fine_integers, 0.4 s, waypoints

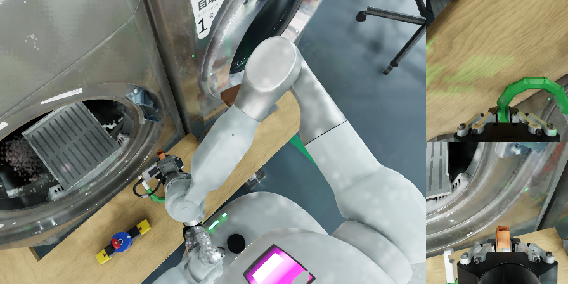R 474 3 351, 61 -8 -79, -19 -98 -4, 24. L 380 26 267, 83 -25 -50, 48 79 39, 18. Camera 203 13 1180, 23 -20 -95, -66 -75 0
47381,310,35063,29339,-2977,10222,2400,38020,2563,26676,7847,19423,1044,1792

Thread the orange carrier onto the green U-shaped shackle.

44411,786,33086,29516,-2519,9484,806,38625,2373,27170,7750,19286,1015,204
